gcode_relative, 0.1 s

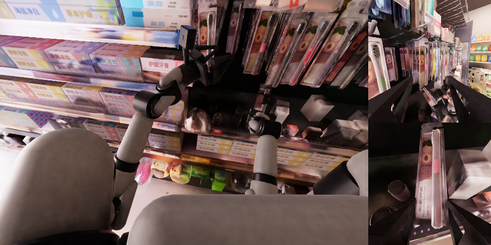R 576 -296 78, 79 -35 -50, -39 -92 2, 54. L 493 -47 400, 41 -86 31, -90 -44 -1, 70. Base. Camera 64 62 564, 69 0 -72, 0 -100 0

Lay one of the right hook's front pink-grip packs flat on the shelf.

T1 G91 G1 X14.1 Y-13.0 Z-2.8 A-0.1 B2.6 C-1.6 S38.7
T2 G91 G1 X0.0 Y0.0 Z0.0 A0.0 B0.0 C0.0 S70.3
